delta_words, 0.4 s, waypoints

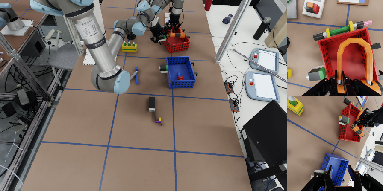R 152 779 1039, 49 86 11, 77 -49 41, 57. L 254 891 1308, -7 100 -5, 100 7 4, 17. Camera 1014, 1 82 58, 100 -1 0

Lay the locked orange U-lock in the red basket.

R right 0 tipaway 0 open 1 L right 6 down 46 near 9 cw 1 close 16
